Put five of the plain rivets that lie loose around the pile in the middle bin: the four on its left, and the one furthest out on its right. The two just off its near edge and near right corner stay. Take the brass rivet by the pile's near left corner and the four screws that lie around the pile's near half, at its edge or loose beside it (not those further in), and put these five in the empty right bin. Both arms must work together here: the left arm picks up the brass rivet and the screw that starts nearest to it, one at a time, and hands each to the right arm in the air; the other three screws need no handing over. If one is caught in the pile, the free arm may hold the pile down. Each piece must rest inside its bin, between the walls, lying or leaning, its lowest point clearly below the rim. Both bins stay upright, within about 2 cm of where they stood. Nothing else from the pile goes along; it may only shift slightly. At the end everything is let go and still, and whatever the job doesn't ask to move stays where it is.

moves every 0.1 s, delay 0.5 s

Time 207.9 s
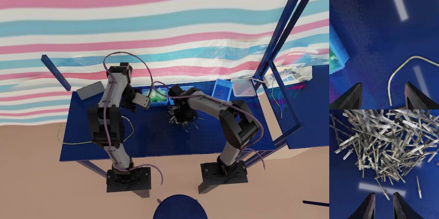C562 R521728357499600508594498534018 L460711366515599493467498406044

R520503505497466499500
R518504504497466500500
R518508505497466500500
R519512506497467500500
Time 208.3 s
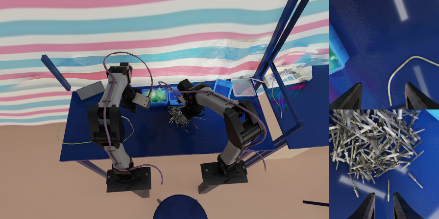C562 R530727362499600508581495559018 L460711366515599493467498406044

R515519504497468501500
R510525502497471501500
R504526498496477501500
R500526497496483501500
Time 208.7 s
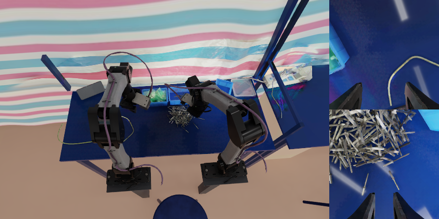C562 R537727365500600507560494580018 L460711366515599493467498406044

R499523498497488502500
R499522498497492502500
R499520497497494502500
R499519496497496503500
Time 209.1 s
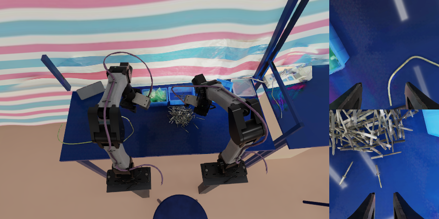C562 R542729367500600507536493593018 L460711366515599493467498406044

R498520496496498503500
R498521495496499502500
R498520495496499502500
R499517494496499502500
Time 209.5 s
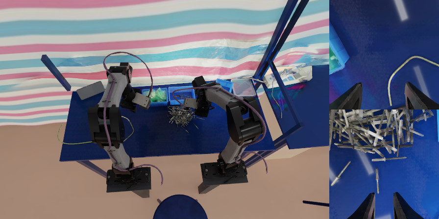C562 R543732368500600507525493596018 L460711366515599493467498406044

R499514495496499502500
R499513494496499502500
R499513494496499502500
R499513494496499502500
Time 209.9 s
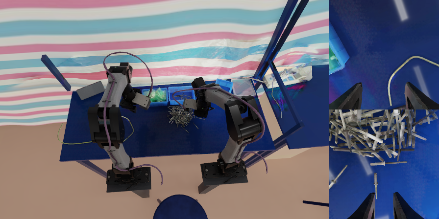C562 R542735368500600508524493597018 L460711366515599493467498406044

R499513493496499502500
R499513493495499502500
R499513492495499502500
R499513492495499502500
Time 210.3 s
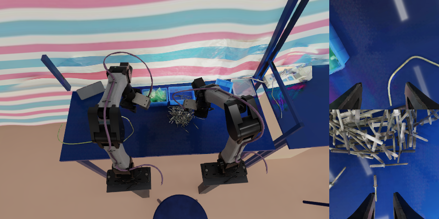C562 R542736368500600508524492597018 L460711366515599493467498406044

R499512493495499502500
R499512493495499502500
R499512492495499502500
R499512493495499502500
R499512493495499502500
R499512493495499502500
R499512493495499502500
R499512493495499502500
R500510493496499502500
R500506495
R500503498
hold
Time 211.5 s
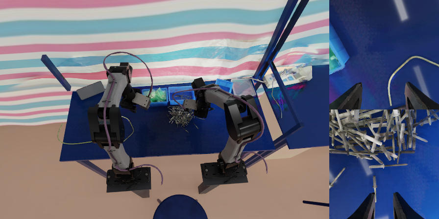C562 R542736368499600508524493597018 L460711366515599493467498406044

hold
hold
hold
R502502500499501500500
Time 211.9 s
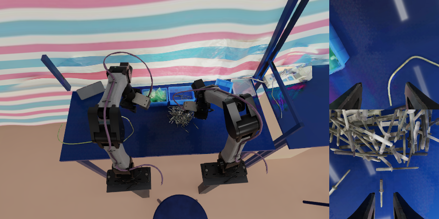C562 R542739367498600504523497597018 L460711366515599493467498406044

R504504500
R505504500499502499500
R505504501499502499500
R504505500498502499500
R503507498497501499500
R502507498497501499500
R501506498
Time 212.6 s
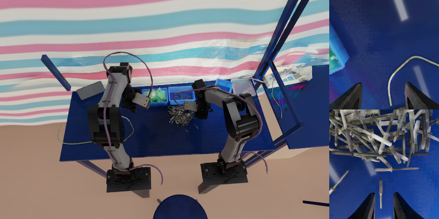C562 R543739367498600503524497597018 L460711366515599493467498406044

R501506498498501499500
R501506498497501499500
R501507497497500499500
R502507496497500499500
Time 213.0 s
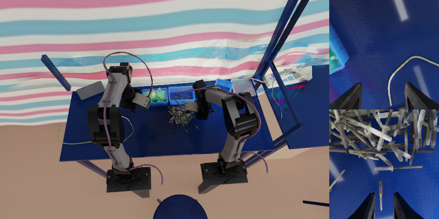C562 R544741366499600501525500597018 L460711366515599493467498406044

R500500500500500500500
hold
R500499500
R500498499
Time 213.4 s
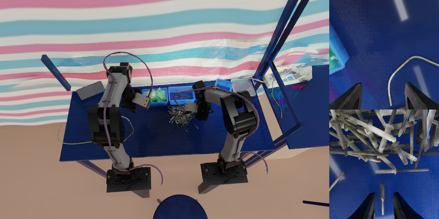C562 R544743366499600499525501597018 L460711366515599493467498406044

R500497499
R500496500
R500495500
R500494501
R500494501
R500496500500500500481
R500497500500500500481
R500498499499500500495
R500498499
R500498499
R500497500
R500494500
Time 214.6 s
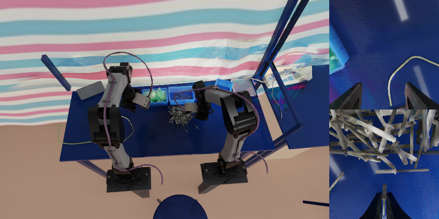C562 R544743366499600499525501597004 L460711366515599493467498406044

R500490501501500500497
R500481501
R500473503
R499462505
R498455506
R497454505
R497457503
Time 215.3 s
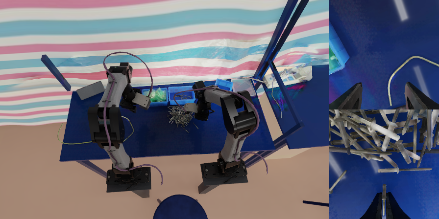C562 R544743365499600498525502597004 L460711366515599493467498406044

R498465500
R498471498
R499479497
R499484498
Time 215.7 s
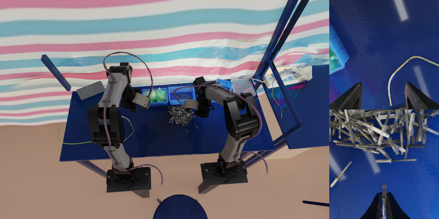C562 R543734367499600499525501597004 L460711366515599493467498406044

R499487499
R498488500
R498488501
R498488502
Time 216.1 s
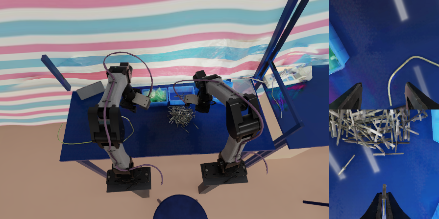C562 R543727368499600499525502597004 L460711366515599493467498406044

R498488502
R498488502
R498488502
R498488502
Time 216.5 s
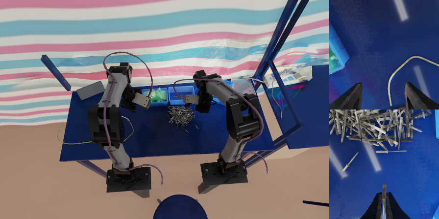C562 R543726367500600497525503597004 L460711366515599493467498406044

R498489503
R498492502
R499497501
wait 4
R496499505
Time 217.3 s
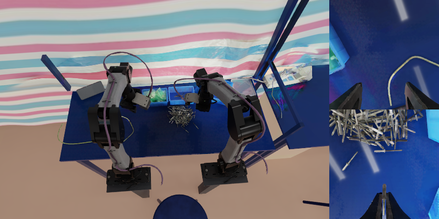C562 R543723368499600500525501597004 L460711366515599493467498406044

R493499511500499500497
R486499522499496500497
R481504530498495499497
R482508527496494498497
R482508526496494498497
R483506527496493498497
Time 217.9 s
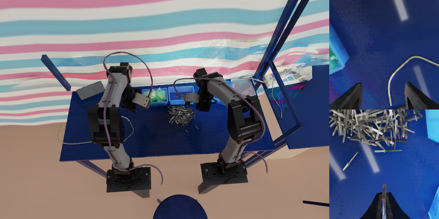C562 R542722369499600501525500597004 L460711366515599493467498406044

R481506531496492498497
R487508520496494498497
R487513518495493497497
R486515520494492497497
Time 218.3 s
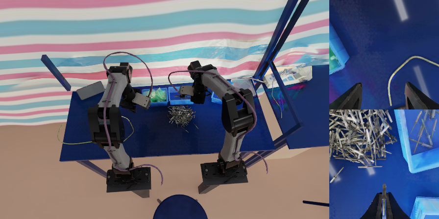C562 R536720379498600502522498598004 L460711366515599493467498406044

R481516529496491497497
R486531522496493498497
R493544509495495497497
R499544502494496497497
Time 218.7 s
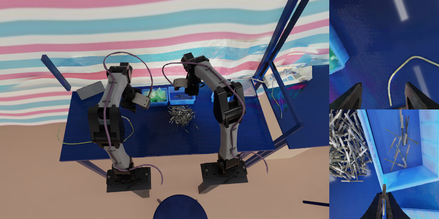C562 R530719390497600503517497599004 L460711366515599493467498406044

R500546501496497498497
R500548501497498498497
R500544500498498498497
R500539501
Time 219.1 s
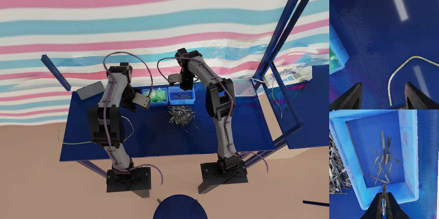C562 R523722399498600503511498599004 L460711366515599493467498406044

R500530501499498499514
R501523500499498499511
R501520499498498499508
R502519497497498498500
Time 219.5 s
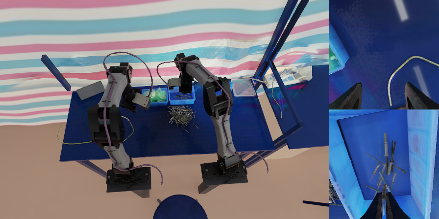C562 R523731399499600500510500599004 L460711366515599493467498406044

R502519496497498498500
R502519496497498498500
R502513496497498498500
R502508496497498498500
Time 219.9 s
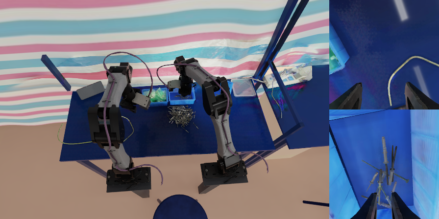C562 R523735400498600501510500600014 L460711366515599493467498406044

R502492496497498498500
R502476497497498498500
R505458495498498498500
R509448491497498498500
R517455482497505499530
R522460479498513500530
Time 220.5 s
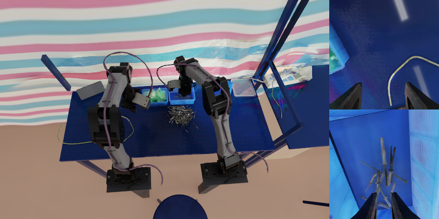C562 R523735400498600501510499600014 L460711366515599493467498406044

R528469475499519501516
R533476476500524502500
R534483477500526503500
R532484479502526504500
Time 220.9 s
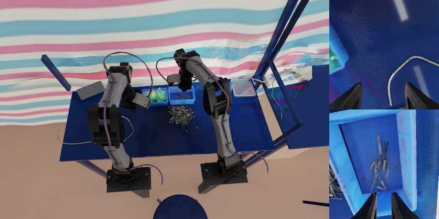C562 R522722401498600502510498600021 L460711366515599493467498406044

R529484482503526504500
R528483483504526505500
R528483485505526505500
R529484485504526505500
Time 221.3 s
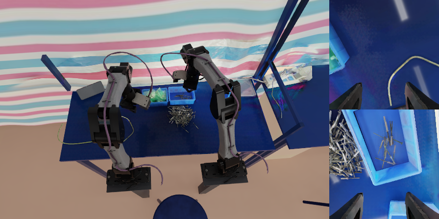C562 R530710394497600503526498597044 L460711366515599493467498406044

R523488489503522504500
R516493493502517503500
R511499494501512502500
R509502494500509502500
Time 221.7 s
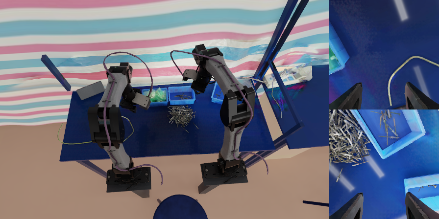C562 R540703386496600506549497587044 L460711366515599493467498406044

R509501495500508502500
R507500498501507502500
R507500497501506502500
R507500496500506501500
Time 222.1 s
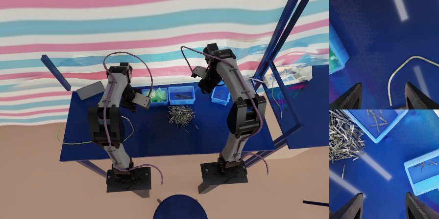C562 R547698382494599511566495575044 L460711366515599493467498406044

R507501497500505501500
R506502498500504501500
R504503498
R504504499
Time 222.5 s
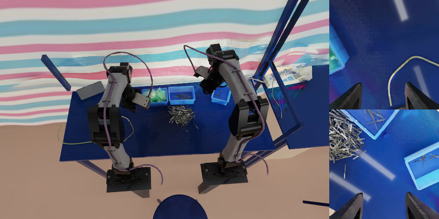C562 R549697381494599512571496570044 L460711366515599493467498406044

R503504499
R503505499
R503505499
R503505499
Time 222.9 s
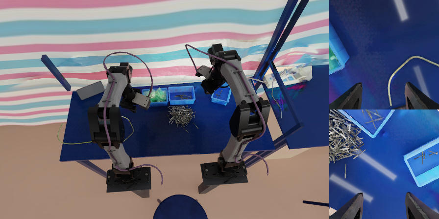C562 R550696380494599513574496567044 L460711366515599493467498406044

R503504499
R503504499
R502503500
R501502501
R501502501
R501502501
R502502501
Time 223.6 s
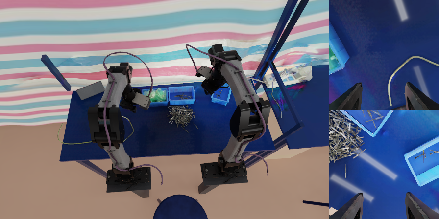C562 R550696380494599512574496567044 L460711366515599493467498406044

R501502501
R501502501
R502502501
R502502501
R501502501
R501502501
R502502501
R501502501
R501502501
R501502501
R501502501
R501502501
R501501501
R501500502
R501500502
R501500502
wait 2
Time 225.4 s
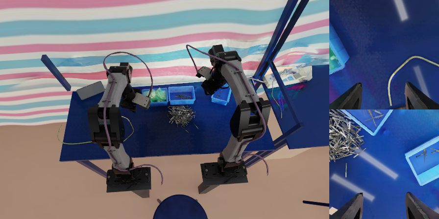C562 R551697380494599512575497567044 L460711366515599493467498406044

hold
hold
hold
